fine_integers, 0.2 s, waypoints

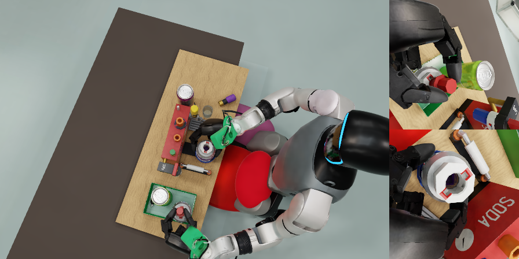R 297 43 72, -9 71 -70, 99 12 0, 63, tips -1 47 136, -4 122 128, -42 41 60. L 301 257 141, 31 -88 -36, -94 -33 2, 19, tips 5 -72 128, 1 -101 124, -42 -41 59. Camera 259 236 1110, 9 -24 -97, -93 -36 0
29737,4297,7213,-16292,-18368,-6858,6326,-137,4743,13553,-403,12165,12849,-4219,4126,5980,30149,25655,14120,17680,-12338,11967,1940,536,-7220,12847,140,-10053,12442,-4238,-4071,5913

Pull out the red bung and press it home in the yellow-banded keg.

29750,4308,7235,-16295,-18359,-6868,1937,-128,4776,13548,-407,12175,12849,-4220,4128,5972,29981,25564,12856,17789,-12262,11848,0,534,-7221,12847,133,-10081,12452,-4238,-4071,5911
